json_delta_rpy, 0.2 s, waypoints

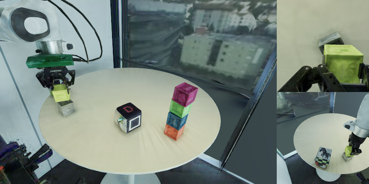R 422 142 108, -1 0 -100, -83 56 1, 49. Camera 173 -440 429, 71 50 -49, 59 -80 4

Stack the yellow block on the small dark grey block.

{"arm": {"position": {"x": -0.6, "y": -2.6, "z": -14.7}, "rotation": {"roll": 0.0, "pitch": -0.1, "yaw": 0.0}, "grip": 0.10}}
